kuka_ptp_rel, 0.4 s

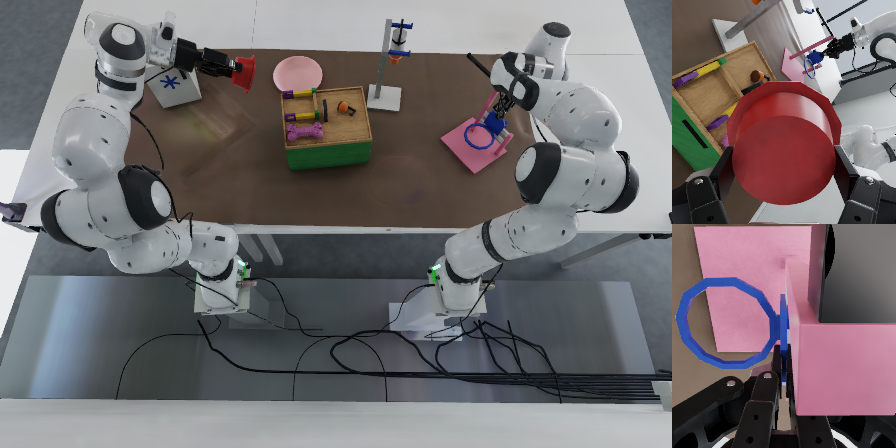R joints 17 -11 -33 -129 -7 120 -45, 480 -543 171, -1 0 -100, 58 -81 0, 6. L joints -11 -23 18 -127 -55 94 42, 445 292 395, 7 -88 -48, -42 -46 78, 75. Camera -310 20 1193, 36 -1 -93, 1 -100 1

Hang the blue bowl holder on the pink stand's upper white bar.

R: PTP_REL {A1 0.02, A2 0.53, A3 -0.10, A4 -1.17, A5 0.20, A6 1.66, A7 -0.07}
R: GRIP(0.3)
L: GRIP(34.6)
